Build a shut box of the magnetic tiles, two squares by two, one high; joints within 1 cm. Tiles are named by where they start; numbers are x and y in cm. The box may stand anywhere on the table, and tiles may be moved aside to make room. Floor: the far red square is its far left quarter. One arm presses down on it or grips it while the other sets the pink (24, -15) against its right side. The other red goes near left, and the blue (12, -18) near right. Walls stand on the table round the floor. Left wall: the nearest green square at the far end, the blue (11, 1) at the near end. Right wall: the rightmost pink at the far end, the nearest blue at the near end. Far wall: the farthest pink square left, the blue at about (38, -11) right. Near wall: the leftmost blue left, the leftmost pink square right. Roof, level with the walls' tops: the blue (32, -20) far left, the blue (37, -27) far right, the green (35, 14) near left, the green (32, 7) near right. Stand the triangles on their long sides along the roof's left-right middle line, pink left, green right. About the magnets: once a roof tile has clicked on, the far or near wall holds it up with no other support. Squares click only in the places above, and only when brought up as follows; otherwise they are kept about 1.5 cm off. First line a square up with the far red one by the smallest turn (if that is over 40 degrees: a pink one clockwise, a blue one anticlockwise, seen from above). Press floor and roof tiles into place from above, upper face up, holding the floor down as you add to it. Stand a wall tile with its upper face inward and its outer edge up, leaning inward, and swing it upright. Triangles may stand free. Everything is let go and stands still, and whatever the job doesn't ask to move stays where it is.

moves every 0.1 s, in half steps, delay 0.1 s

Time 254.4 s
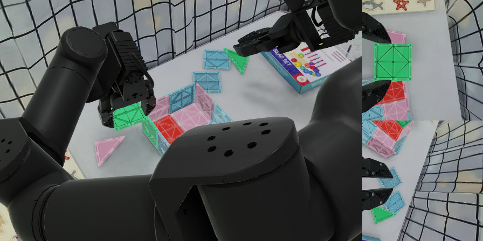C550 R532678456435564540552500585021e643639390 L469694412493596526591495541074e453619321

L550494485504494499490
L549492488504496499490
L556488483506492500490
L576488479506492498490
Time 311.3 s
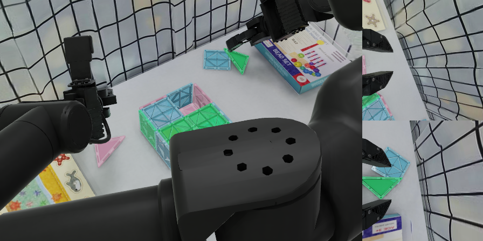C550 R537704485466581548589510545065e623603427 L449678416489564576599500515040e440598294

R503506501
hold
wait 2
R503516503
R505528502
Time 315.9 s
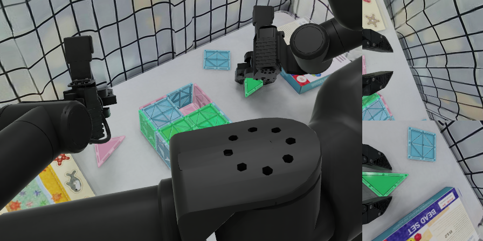C550 R546714462502586550600501495053e617617422 L449678416489564576599500515040e440598294

hold
hold
hold
R501498502500502500514
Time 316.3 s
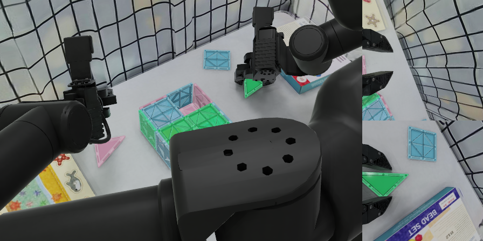C550 R546715462502586550600501495053e617618422 L449678416489564576599500515040e440598294

R501498502500502500513
R499498503500502500511
R498500501
hold
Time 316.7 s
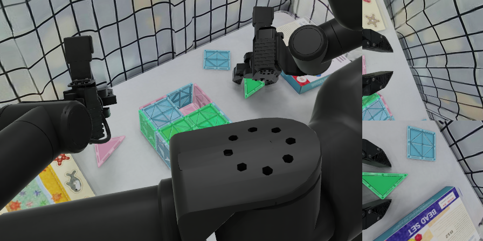C550 R546715462502586550600501494065e617618422 L449678416489564576599500515040e440598294

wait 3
R497478503
R494456507496500500500
R470452527494498502500
R450460549493500503500
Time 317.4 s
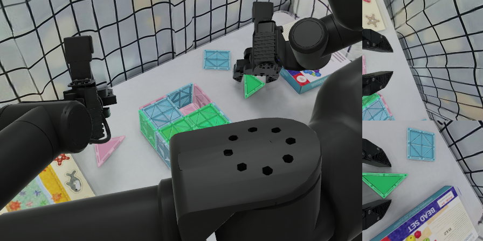C550 R546712461504588548600499494065e617616422 L449678416489564576599500515040e440598294

R448470550494500502500
R445474553494500502522
R445484551492500501522
R444484554494502502517
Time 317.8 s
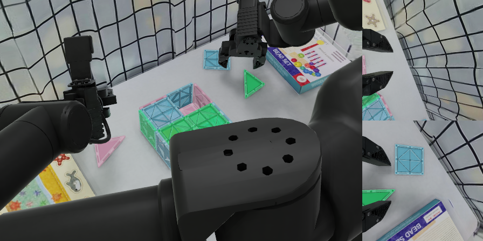C550 R537707469503590543600500494070e610613425 L449678416489564576599500515040e440598294

R464486535498502501507
R472490528496500501500
R472494528e464502495
R470488533498500501500e459502494
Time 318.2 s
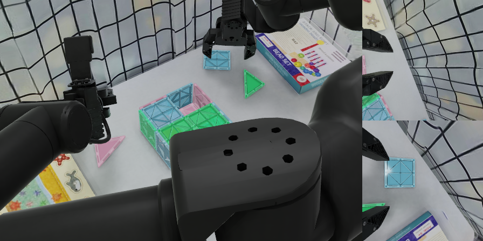C550 R529706477502592538600500493087e599612425 L449678416489564576599500515040e440598294

R474494523496500501500
R479498517
R486494514
R490498508498500501500
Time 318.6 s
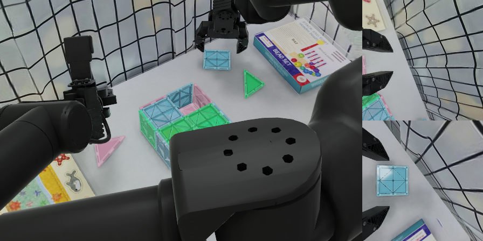C550 R525705481502593537600500493087e593612424 L449678416489564576599500515040e440598294

R492504507
R491506510
R490508508
R492508507498500501500
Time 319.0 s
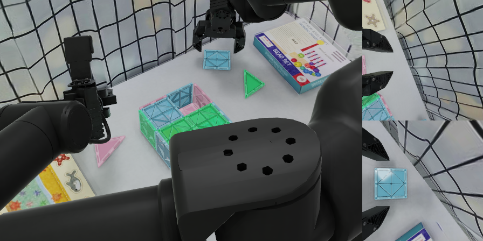C550 R523706482502593535600501493087e590612423 L449678416489564576599500515040e440598294

R494508507
R498502505
R499498503
R499496503
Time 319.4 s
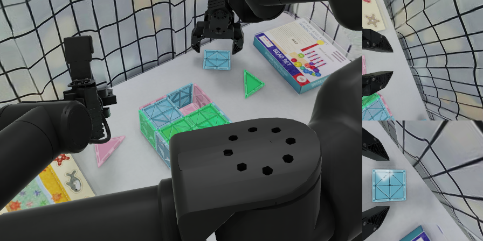C550 R522708483502594534600501493087e587612422 L449678416489564576599500515040e440598294

R499496503
hold
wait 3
R502516499
R504528499
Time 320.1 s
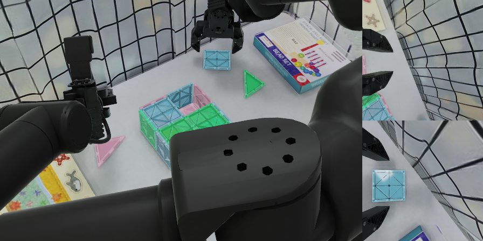C550 R522708484501594535600501493087e587612422 L449678416489564576599500515040e440598294

R509534496
R509530495
R506518498
R503516497
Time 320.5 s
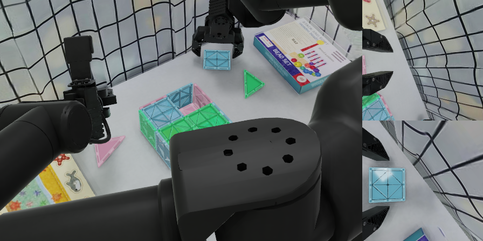C550 R523713484501594535600501493087e585614421 L449678416489564576599500515040e440598294

R501516497
R503520497
R503520497
R506520498
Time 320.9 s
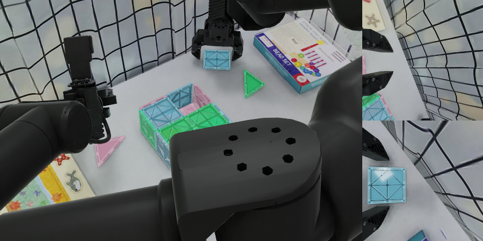C550 R523715484501594535600502493087e584615420 L449678416489564576599500515040e440598294

R503516497
R503510497
R501506497
R503504497499500498478
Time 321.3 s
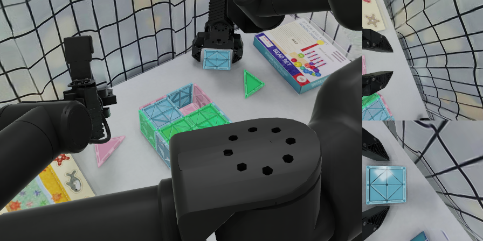C550 R523717484501594535600501493087e582616419 L449678416489564576599500515040e440598294

R503504497499500498478
R501504497499500498482
R502504499500500500492
R502504499500500500492
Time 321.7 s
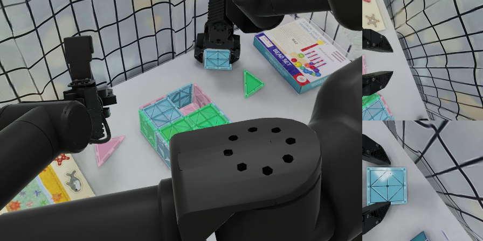C550 R523717484502594535600501493074e582616419 L449678416489564576599500515040e440598294

R504504499500500500492
R504504499
R504504499
R504504499
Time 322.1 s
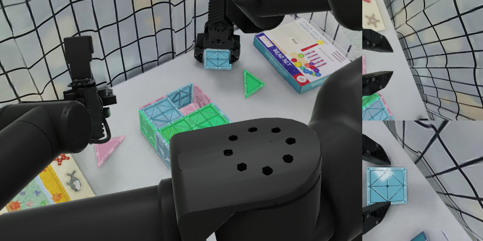C550 R523717484501594535600501493074e583616419 L449678416489564576599500515040e440598294

R504504499
R504504499
R504504499
R504504499
R504504499
R503478497499498498490
R501454497
R484428480497486503490
R470414460494476507490
R468432446494476507490
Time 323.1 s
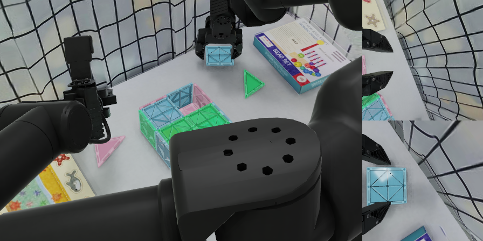C550 R523709479501595533600500500074e589613422 L449678416489564576599500515040e440598294

R467450442496478506490
R468466439495480504490
R468468439495480504490e516502502
R467470438495480504490e513506499
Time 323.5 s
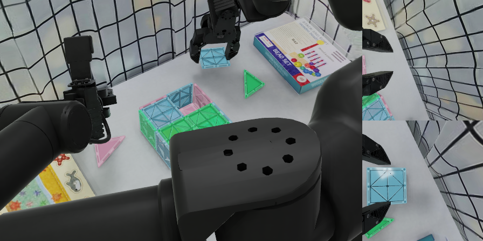C550 R517700467494596528599502515074e596609425 L449678416489564576599500515040e440598294

R469476435493482503490
R471478436493482503490
R469474437495480504490
R469472437495480504490
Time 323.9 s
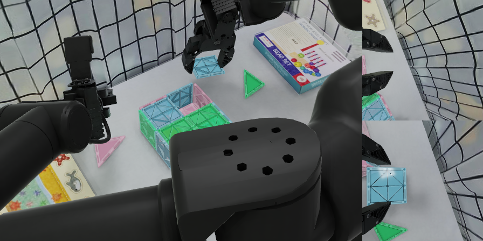C550 R512697454489597523596504528074e597610425 L449678416489564576599500515040e440598294

R469472437495480504490
R467472438495480504490
R468472439495480504490
R478478466499488503490
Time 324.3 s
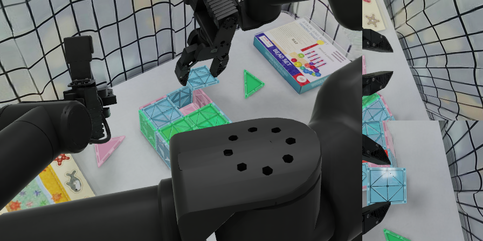C550 R507693441485597517591507541074e597609426 L449678416489564576599500515040e440598294

R483482472499492503490
R481484469497490503490
R477484464497488503490
R481484473499492503490
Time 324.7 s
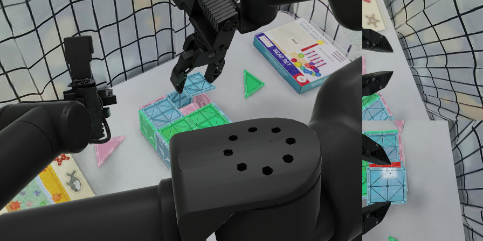C550 R504691434483598514588509547074e596609426 L449678416489564576599500515040e440598294

R485486478499494503490
R488496485499494503490
R490502491
R494506496
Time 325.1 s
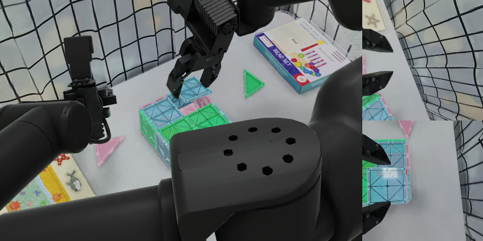C550 R502690430481597512585511551074e595609425 L449678416489564576599500515040e440598294

R497510497500498500490
R496512495
R496510495500496500490
R499506496
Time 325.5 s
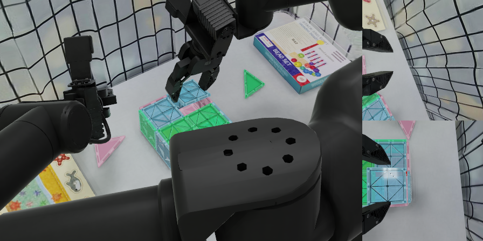C550 R501692429481597511585511552074e594610425 L449678416489564576599500515040e440598294

hold
hold
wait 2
R500506500500502500490
R501514497503504501490
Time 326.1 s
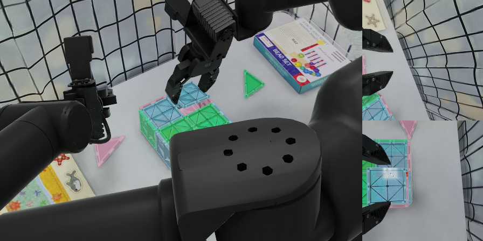C550 R501693428481597511584511553074e594610425 L449678416489564576599500515040e440598294

R501514497
R502512493
R500510500
R501508504
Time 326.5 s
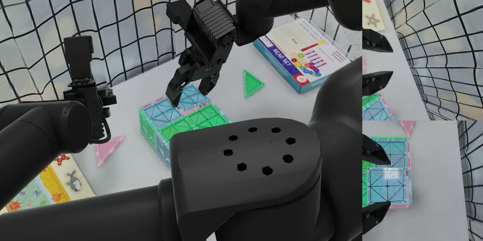C550 R502696428480597512585511552074e594611424 L449678416489564576599500515040e440598294

R500504506
R501502508502500495490
R501504508505498490490
R499504503508498488490
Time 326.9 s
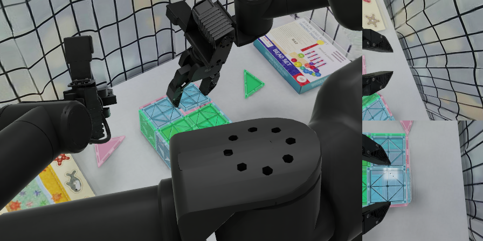C550 R502697429482597513585509552074e593611424 L449678416489564576599500515040e440598294

R499504503508498488490
R498502501506498493490
R498502501504500500490
hold
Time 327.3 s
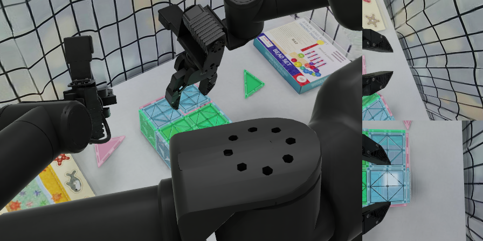C550 R502698429488598517584501554074e589611423 L449678416489564576599500515040e440598294

hold
hold
hold
R500500500500500500514
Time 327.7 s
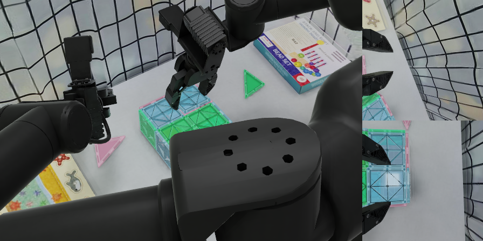C550 R502698430488598518584501553074e589611423 L449678416489564576599500515040e440598294

R500500500500500500511
R500500500500500500508
hold
hold
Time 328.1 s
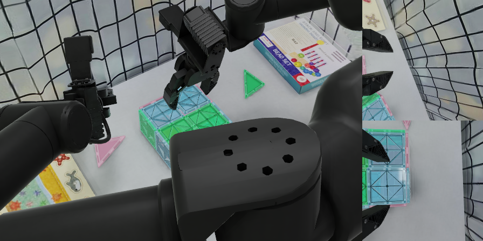C550 R502698430488598518585501553084e589611423 L449678416489564576599500515040e440598294

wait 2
R500486500
R500474500
R511474479501500502460
R525482458501500502460
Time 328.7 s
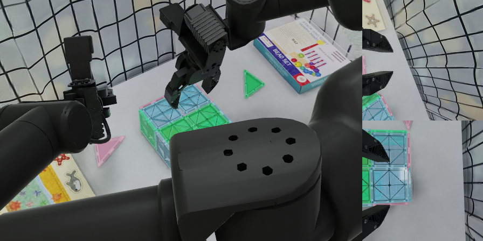C550 R503696429488598519585500553080e590611423 L449678416489564576599500515040e440598294

R536494439500498500460
R539496436500498500466
R528496451498498501479
R526504456498500501488e517496504
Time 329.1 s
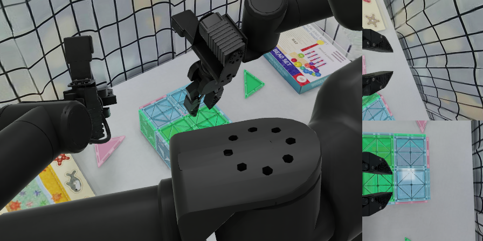C550 R509694418488597519584500554032e597613424 L449678416489564576599500515040e440598294

R528506457e515494505
R524514463
R515518477
R512518482
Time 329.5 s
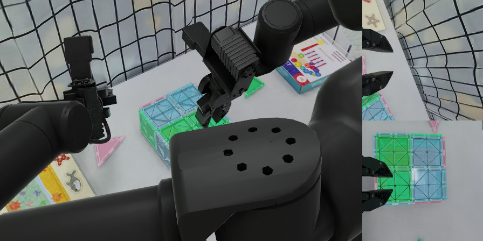C550 R514696411487597519585501553025e600613424 L449678416489564576599500515040e440598294

R512514482
R514510482e498488505
R516510479e496484506
R517510478
